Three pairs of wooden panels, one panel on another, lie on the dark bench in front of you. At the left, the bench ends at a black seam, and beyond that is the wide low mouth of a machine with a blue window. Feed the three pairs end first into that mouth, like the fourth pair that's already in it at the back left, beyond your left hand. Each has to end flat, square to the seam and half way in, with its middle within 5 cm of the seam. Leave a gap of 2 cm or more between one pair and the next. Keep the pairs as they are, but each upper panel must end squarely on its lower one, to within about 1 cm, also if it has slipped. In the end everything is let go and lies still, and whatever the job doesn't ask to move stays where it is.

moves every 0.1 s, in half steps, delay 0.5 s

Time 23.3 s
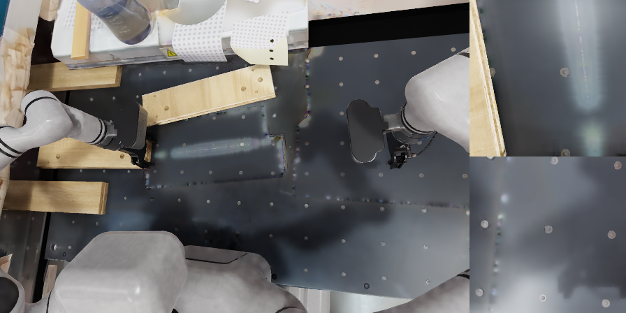C572 R542677281500600500494500600062e565602234 L391689289504600499495500400062e350595253

L428500504500496504500
L430500506500494504500
L448500507
L458500504
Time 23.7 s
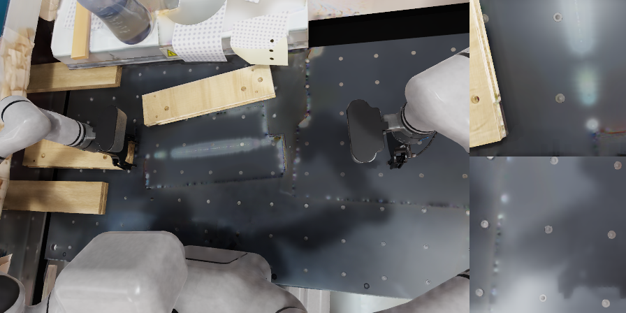C572 R542677281500600500494500600062e565602234 L377689288502600500493500400062e344594247

L486492501
L502484500
L512462499
L516440503
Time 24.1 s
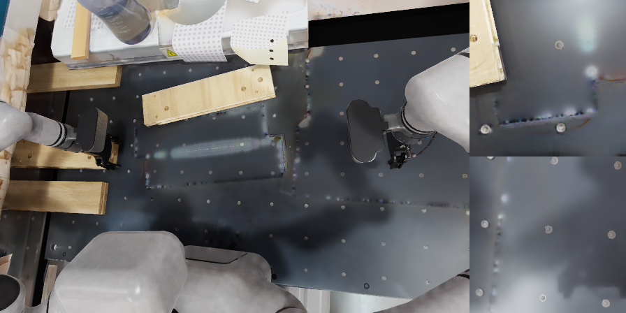C572 R542677281500600500494500600062e565602234 L364689289501600500495500400062e342592243

L523456517502490500500
L532482528504478498500e509508518
L544494536506472496500e513520521
L552494539508468494500
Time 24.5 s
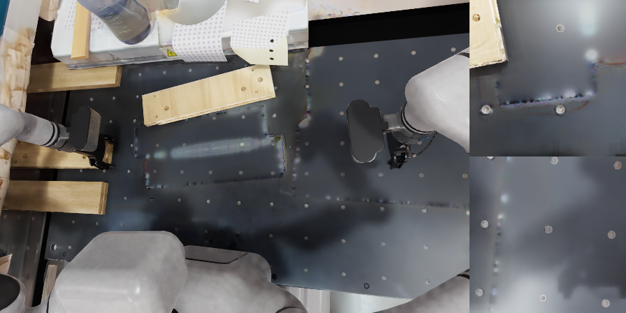C572 R542677281500600500494500600062e565602234 L363686289501600499496499400062e342590243

L556492543508468494500
L557492545508466494500
L557494545508466494500
L557496545508468494500
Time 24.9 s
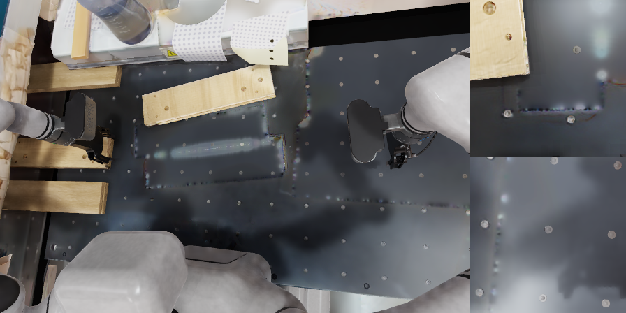C572 R542677281500600500494500600062e565602234 L369680293502600502512502401062e343589246

L557496545508468494500
L556496543506466494500
L556498543506466494500
L556498543508468494500
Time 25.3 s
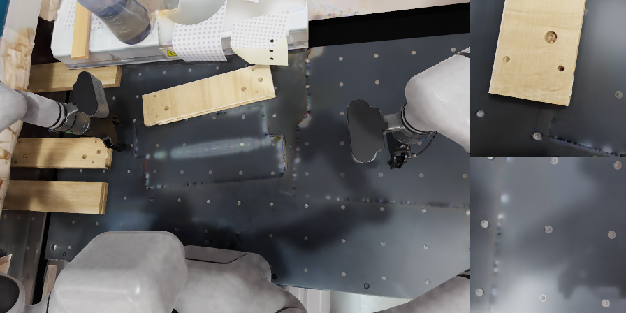C572 R542677281500600500494500600062e565602234 L380679302505600508538506408062e347591251

L556498543508468496500
L556498543506466496500
L560498543508466494500
L558500541508468494500e548522527
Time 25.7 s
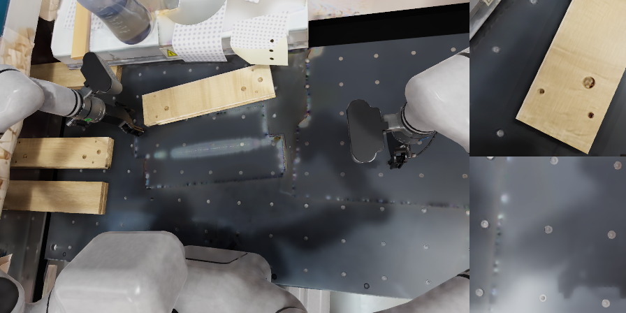C572 R542677281500600500494500600062e565602234 L390678311506599514562507422062e353593257

L558502541506468494500e552522527
L558504539506466494500
L560502541506466494500
L558504541506468494500
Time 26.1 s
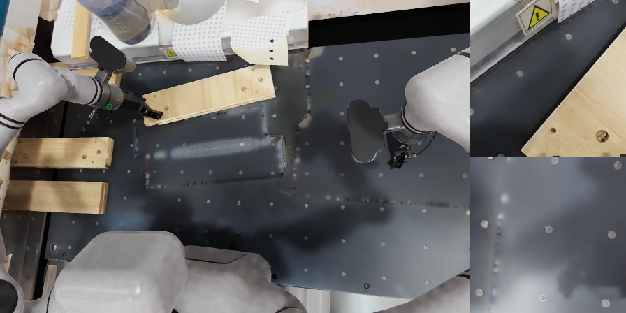C572 R542677281500600500494500600062e565602234 L401677320505598521581508442062e361596264

L558504541508468494500
L558506539508466496500
L556504537506470496500
L550504531504476496500
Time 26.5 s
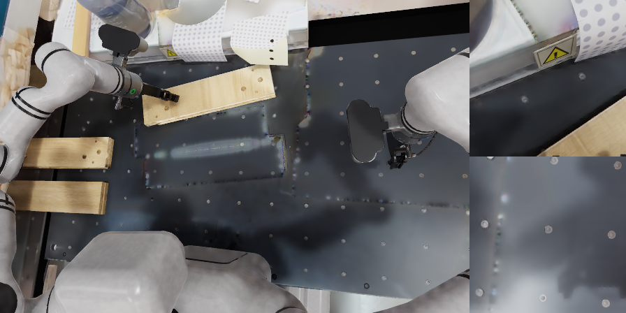C572 R542677281500600500494500600062e565602234 L411678328503597526594506466062e372598269

L539504526504480496500
L525502513502490498500
L519500511502492498500
L517500513502488498500
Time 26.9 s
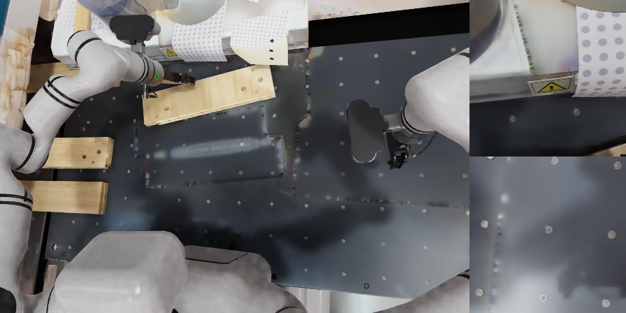C572 R542677281500600500494500600062e565602234 L422679337499595531600504491062e384599273

L521500513502488498500
L519500511502492498500
L517500509502494498500
L515500509502492498500
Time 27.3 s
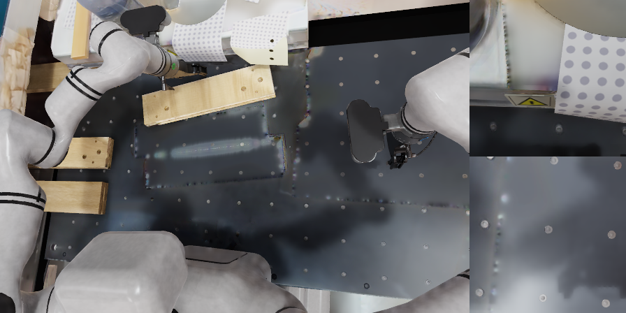C572 R542677281500600500494500600062e565602234 L427679340497595532600502503062e393599274

L515500509502492498500
L515500509502494498500
L510500505
L506500502
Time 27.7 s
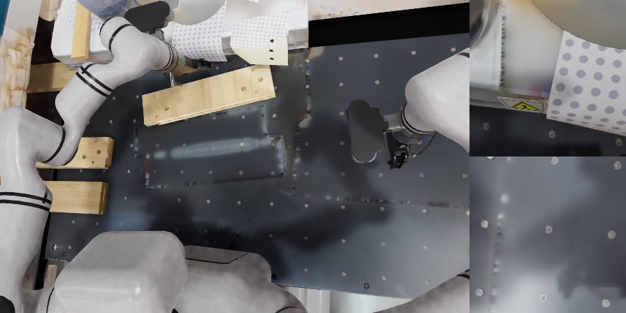C572 R542677281500600500494500600062e565602234 L430680343496594533600501510062e398598275

hold
hold
hold
L502522502
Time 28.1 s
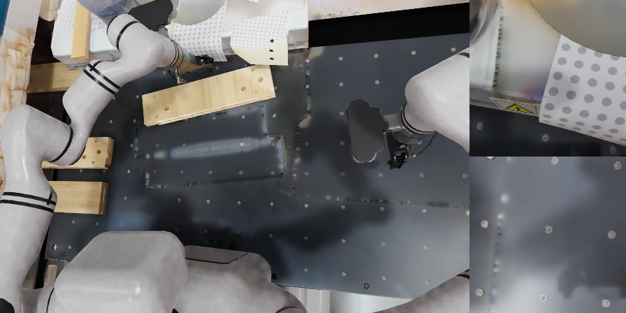C572 R542677281500600500494500600062e565602234 L432680344495594534599500514062e402598275

L502544502
L498546496
L498536492
L499520486
L501510480
L501504480
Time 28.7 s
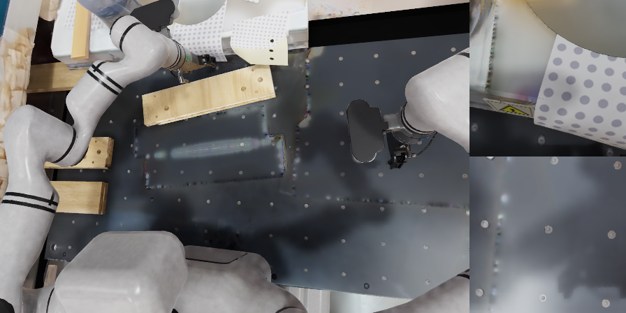C572 R542677281500600500494500600062e565602234 L432683345496594534599499514062e403599274

L497502482
L502502470492508500500
L508504460486516499500
L511504451484518499500
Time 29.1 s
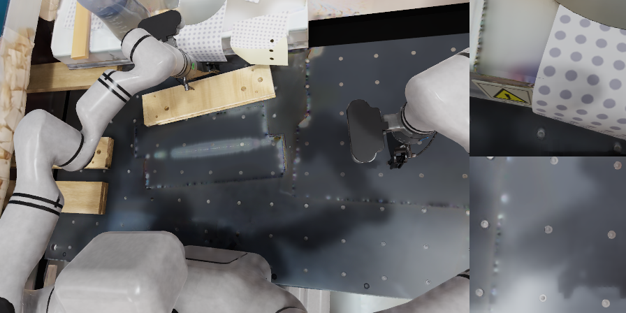C572 R542677281500600500494500600062e565602234 L433688342496594534599499514062e402603273

L509504447482518499500
L507504446482520499500
L505502448482518501500
L503502448482518501500
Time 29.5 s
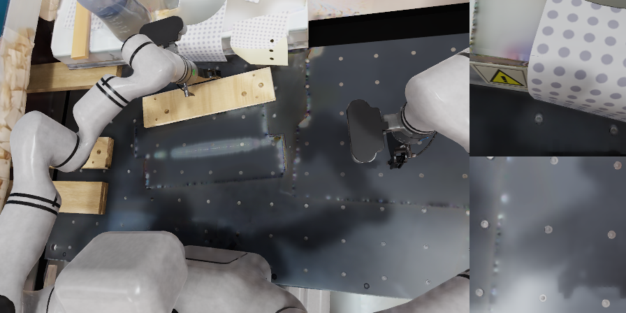C572 R542677281500600500494500600062e565602234 L434688337498595530600500508062e399603273

L505502448484518501500
L502502458488514501500
L500502468490510501500
L499494490494506500500
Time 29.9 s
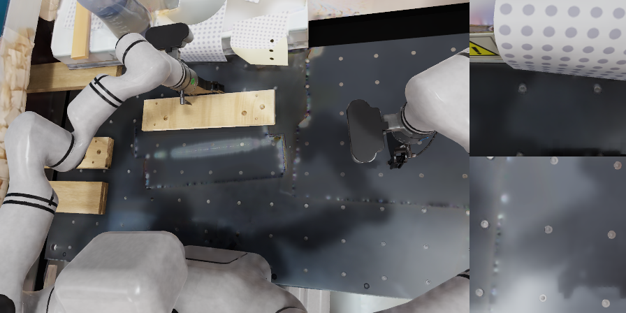C572 R542677281500600500494500600062e565602234 L436688327501598519600500494062e397603273

L500488504
L503462512
L503440514
L512456507502510500500
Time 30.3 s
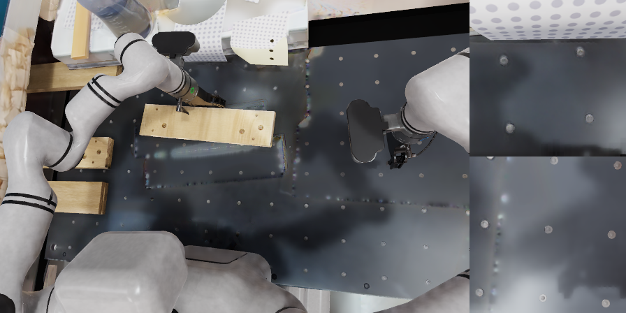C572 R542677281500600500494500600062e565602234 L437689319502599510599500483062e397602274

L522482495502520498500
L533494480502530496500
L537496478502536496500
L537496478502536498500e504514498
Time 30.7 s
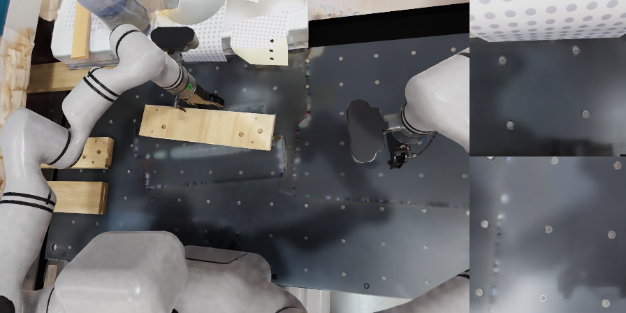C572 R542677281500600500494500600062e565602234 L437682320502600508598499482062e398600274

L537496480502536498500e506514498
L541498476502536496500
L539498476502536496500
L541498478502536496500
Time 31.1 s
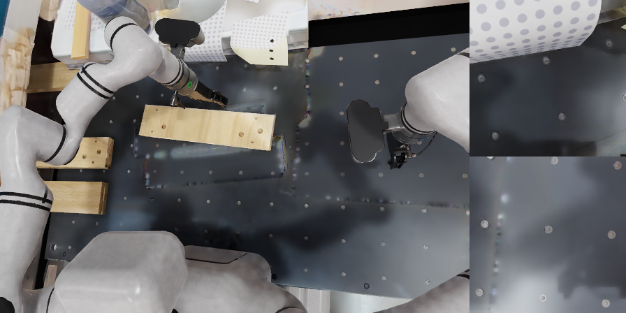C572 R542677281500600500494500600062e565602234 L444679317506599510593498463062e399598275

L539498478502536496500
L541498478502536496500
L541500478502536496500
L541500478502536496500
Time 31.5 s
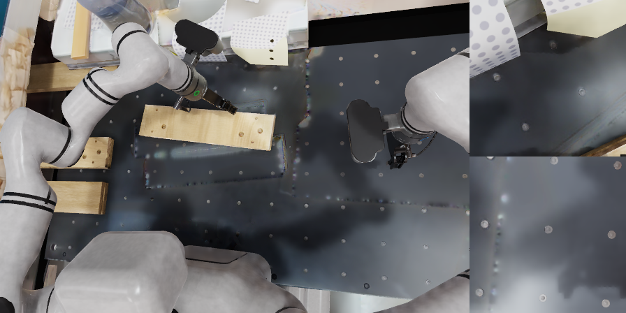C572 R542677281500600500494500600062e565602234 L451678313511599509580497440062e400600274

L541502478502536496500
L541502478504536496500
L541502476502536496500
L541502476502536496500
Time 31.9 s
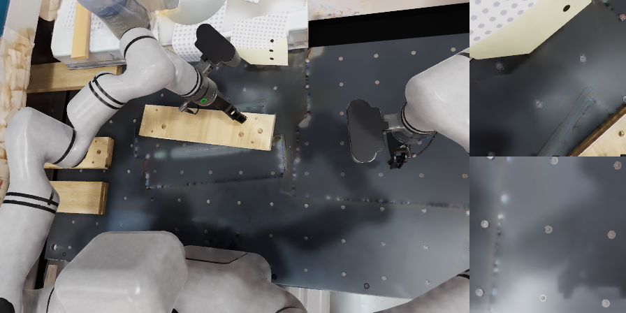C572 R542677281500600500494500600062e565602234 L460678309516598508561496421062e402600274

L541502478502534496500
L541504478502536496500
L541504478502536496500
L539504478502532496500
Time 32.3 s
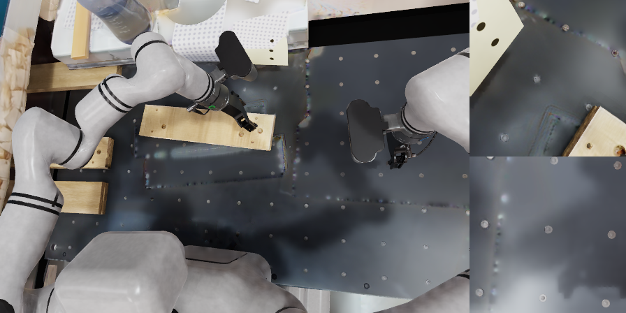C572 R542677281500600500494500600062e565602234 L468678305520598505537497407062e406600274

L533502482502526498500
L525502485502522498500
L516500491500512498500
L514502493500508498500
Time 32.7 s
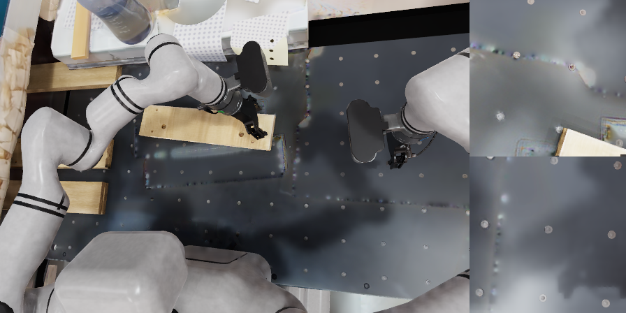C572 R542677281500600500494500600062e565602234 L476679301523597501511498401062e410600273

L514502493500510498500
L516502491500512498500
L514500491500512498500
L516500491500512498500
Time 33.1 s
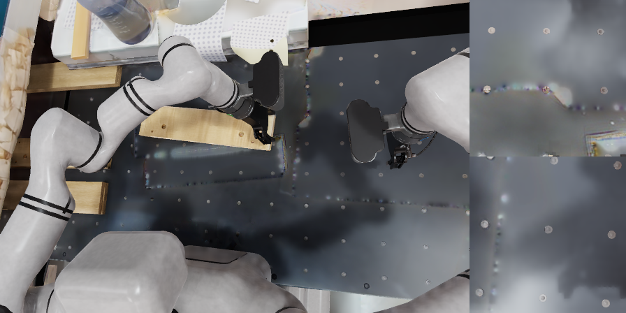C572 R542677281500600500494500600062e565602234 L480679298525597498496499400062e415600272

L514500493500510498500
L510500493500506500500
L506500496
L504500498
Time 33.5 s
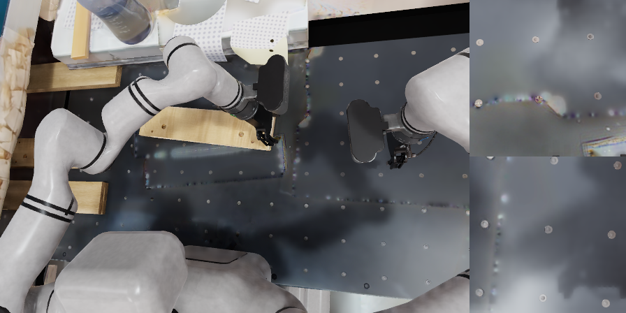C572 R542677281500600500494500600062e565602234 L483680297525597497488500401062e417599271

hold
hold
hold
L500520502
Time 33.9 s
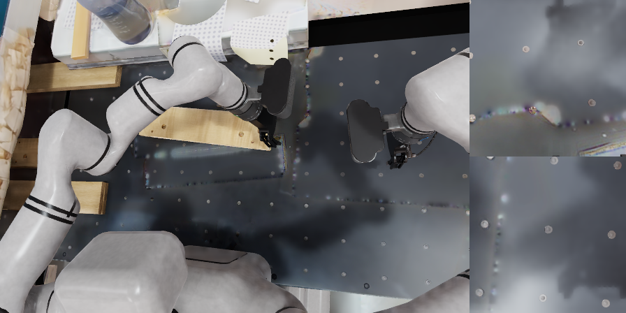C572 R542677281500600500494500600062e565602234 L485680296525597496483500401062e419599271

L498542506
L494546502
L492538500
L488520501
L480510503500502500500
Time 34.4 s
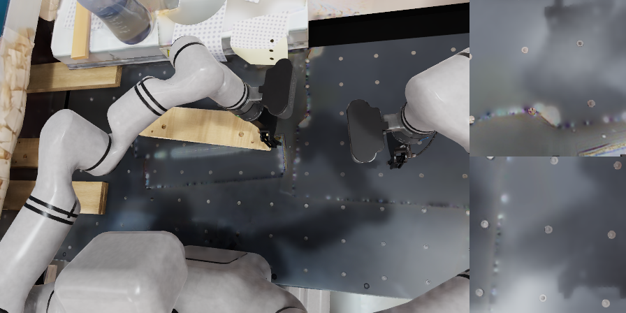C572 R542677281500600500494500600062e565602234 L485681296526596496483500402062e419600270

L478504503
L476502505
L464502506500500504500
L450504507502502506500
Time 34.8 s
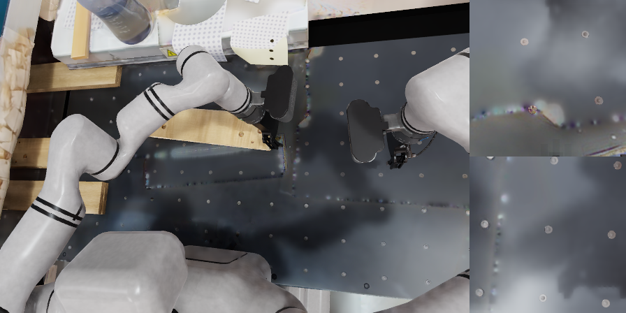C572 R542677281500600500494500600062e565602234 L484688296526597495483500402062e419603270

L432504510502502508500
L422504510503502510500
L419504512503502510500
L418504510501504510500
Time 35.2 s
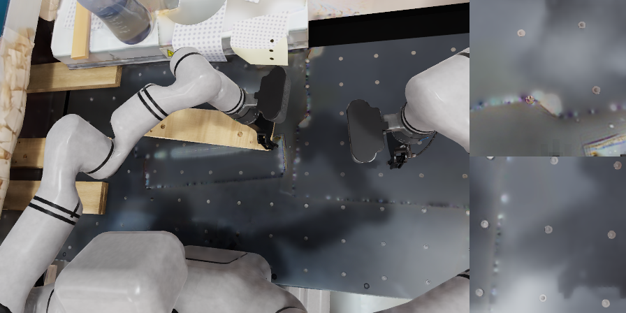C572 R542677281500600500494500600062e565602234 L481688296526596495481500402062e414604271

L419504512501504510500
L421504512503502510500
L423504514502500508500
L421504516502500508500
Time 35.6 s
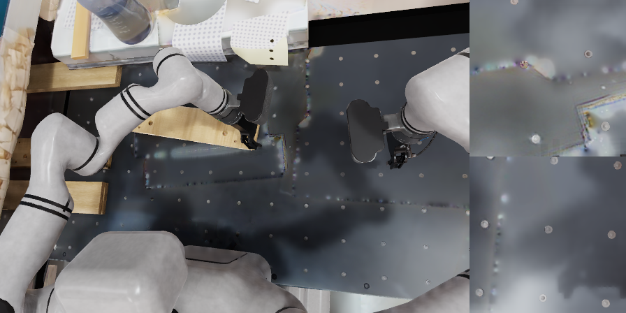C572 R542677281500600500494500600062e565602234 L468688297522598496479500402062e406605272

L419504520503498510500
L421504522503496510500
L423502522501494510500
L423502522501494510500
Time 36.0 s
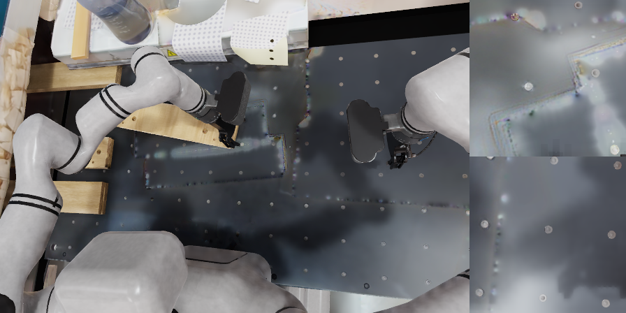C572 R542677281500600500494500600062e565602234 L454688299517599496476500403062e397605273

L423504522502494508500
L423504522502494508500
L421504522501494510500
L421502522501494510500
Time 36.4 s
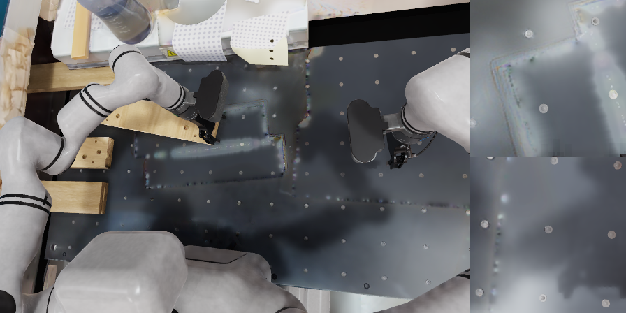C572 R542677281500600500494500600062e565602234 L440688303512599498477500403062e389605272

L421502520501494510500
L421502520501494510500
L421504520501494510500
L421504520503494510500
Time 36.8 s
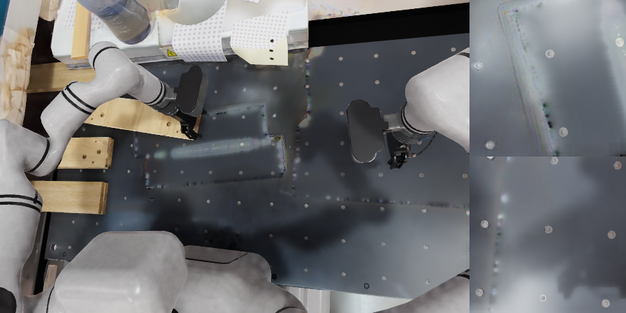C572 R542677281500600500494500600062e565602234 L427689308507600499480500402062e383603272

L421502518503494510500
L421500516501494510500
L421502518501492510500
L423502518500492508500
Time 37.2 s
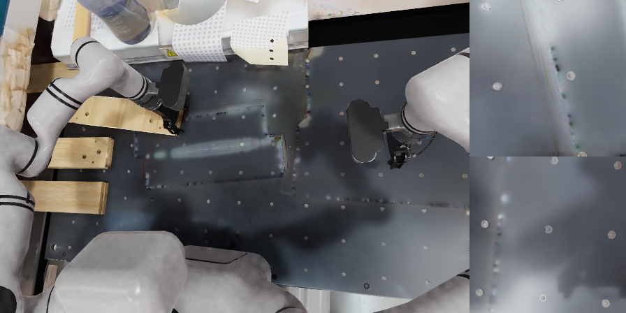C572 R542677281500600500494500600062e565602234 L413689312502600500483500401062e379602271

L423502516500494508500
L421500514501494510500
L421500512501494510500
L421500512501492510500
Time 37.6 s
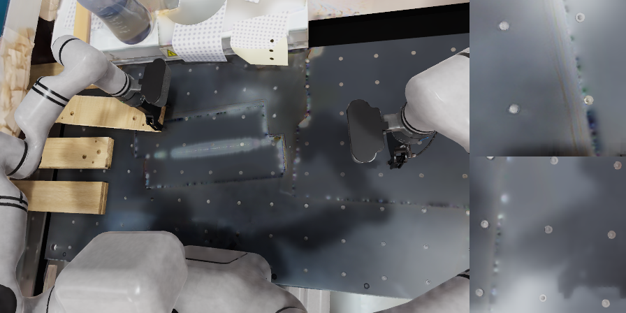C572 R542677281500600500494500600062e565602234 L399689316496600501486500401062e375600270

L421502512501492510500
L421500512501494510500
L427498512500494508500
L433498512500494508500
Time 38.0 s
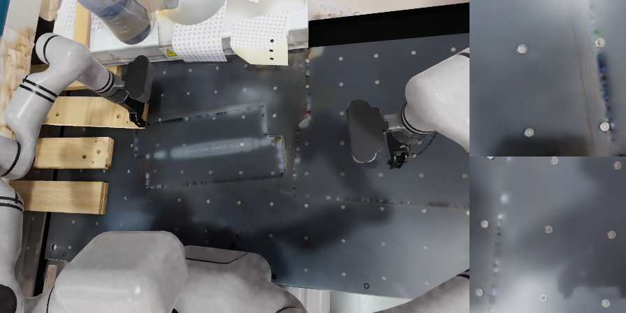C572 R542677281500600500494500600062e565602234 L386689319492600501489500401062e373599270

L442500509500496508500
L452500507500496506500
L482490501
L508482498
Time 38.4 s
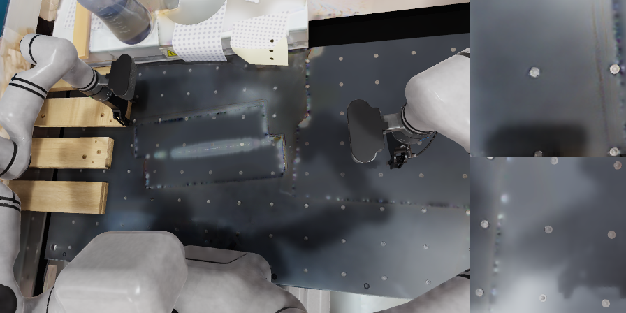C572 R542677281500600500494500600062e565602234 L371689321487599501493500400062e373598270

L520458499
L520438499
L534420502
L548416499e502470504
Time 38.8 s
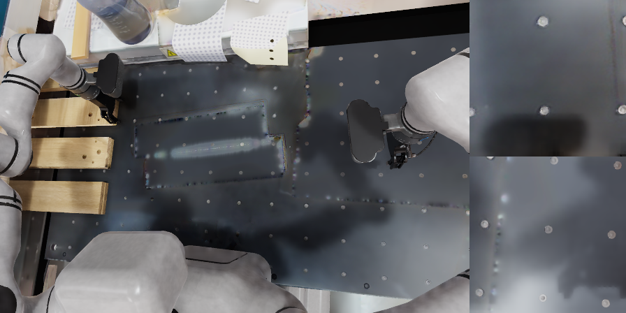C572 R542677281500600500494500600062e565602234 L363689323483599500496500400062e374596271

L532448502e504486504
L506484500
L496498498
hold
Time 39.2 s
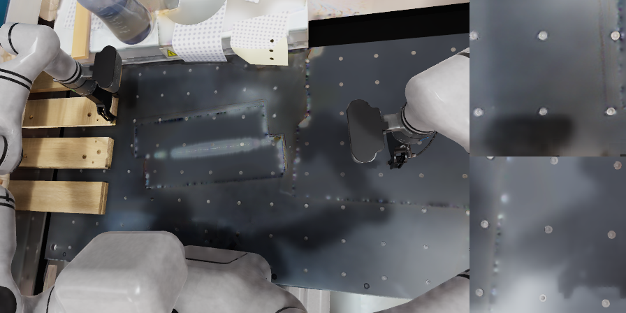C572 R542677281500600500494500600062e565602234 L369678322483598500496499400062e373593271

hold
hold
hold
hold
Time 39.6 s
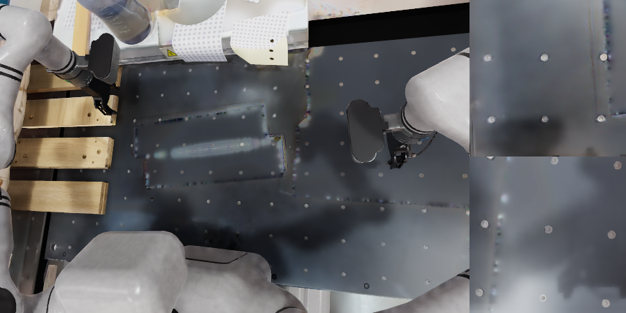C572 R542677281500600500494500600062e565602234 L373671322483599501495500400062e374590271

hold
hold
hold
hold
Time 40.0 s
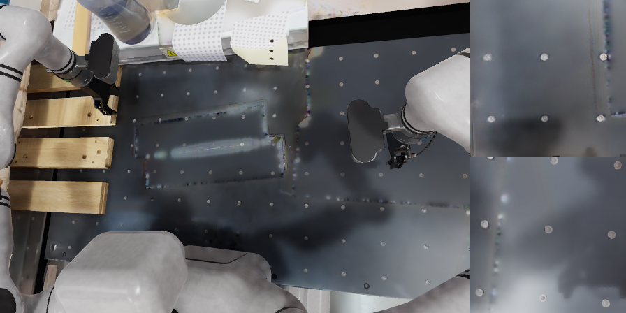C572 R542677281500600500494500600062e565602234 L373671322483599500496500400062e374590271

hold
hold
hold
hold
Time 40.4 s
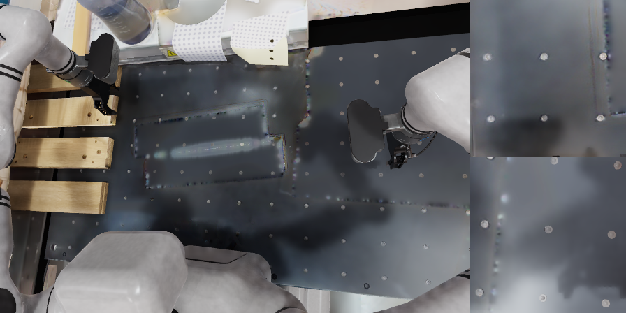C572 R542677281500600500494500600062e565602234 L373671322483599500496500400062e374590271

hold
hold
hold
hold
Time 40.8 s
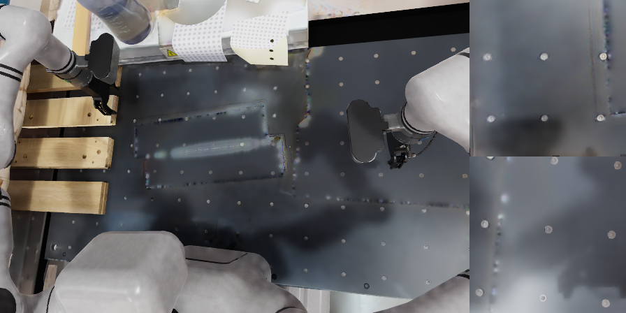C572 R542677281500600500494500600062e565602234 L373671322483599500496500400062e374590271

done
